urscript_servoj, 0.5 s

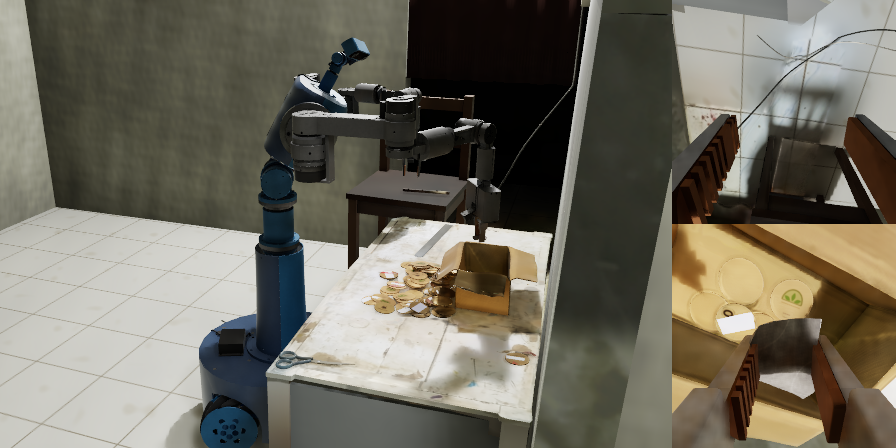R joints 30 63 -65 -89 -91 30, 580 -335 163, 0 0 -100, -15 99 0, 22. L joints -32 40 -95 -92 92 60, 499 381 148, 0 0 -100, -96 27 0, 47. Base. Head -23 60. Camera 88 -2074 841, 5 94 -34, 100 -5 0
servoj([0.5208, 1.1062, -1.1402, -1.5605, -1.5867, 0.5278]) # right
rq_move(172) # right
servoj([-0.5513, 0.6995, -1.6660, -1.6062, 1.6055, 1.0447]) # left
rq_move(78) # left
set_base([0.000, 0.000, 0.0000])
set_head([-0.4039, 1.0508])

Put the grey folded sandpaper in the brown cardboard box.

servoj([0.4774, 1.2081, -0.8952, -1.5850, -1.5522, 0.8381]) # right
rq_move(191) # right
rq_move(81) # left
set_base([0.000, 0.000, -0.0006])
set_head([-0.4022, 1.0488])
